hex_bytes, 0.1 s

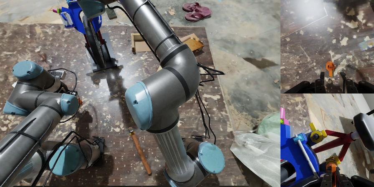R -265 349 674, -23 67 70, 25 -66 71, 9. L -395 669 225, 0 100 0, 99 0 -11, 33. Camera 780, 2 93 36, 100 -2 0

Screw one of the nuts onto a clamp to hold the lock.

8008008007FD8039A9FFF8008008008008008009D9
